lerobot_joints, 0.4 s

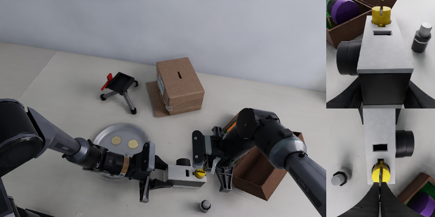R joints 16 94 -63 18 63 -87, 252 -125 127, -7 26 -96, 97 22 -1, 1. L joints -38 113 -32 49 -51 -14, 228 -23 48, 19 -85 -49, -98 -22 0, 43. Camera 1 -67 688, 58 15 -80, 25 -97 0
{"right_j1.pos": 16.3, "right_j2.pos": 94.1, "right_j3.pos": -62.9, "right_j4.pos": 17.9, "right_j5.pos": 63.4, "right_j6.pos": -87.2, "right_grip.pos": 1, "left_j1.pos": -37.6, "left_j2.pos": 113.5, "left_j3.pos": -32.4, "left_j4.pos": 49.3, "left_j5.pos": -51.2, "left_j6.pos": -13.7, "left_grip.pos": 43}

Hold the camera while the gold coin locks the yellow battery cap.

{"right_j1.pos": 16.3, "right_j2.pos": 94.5, "right_j3.pos": -61.9, "right_j4.pos": 18.6, "right_j5.pos": 61.9, "right_j6.pos": -86.9, "right_grip.pos": 0, "left_j1.pos": -37.6, "left_j2.pos": 113.5, "left_j3.pos": -32.4, "left_j4.pos": 49.3, "left_j5.pos": -51.2, "left_j6.pos": -13.7, "left_grip.pos": 0}
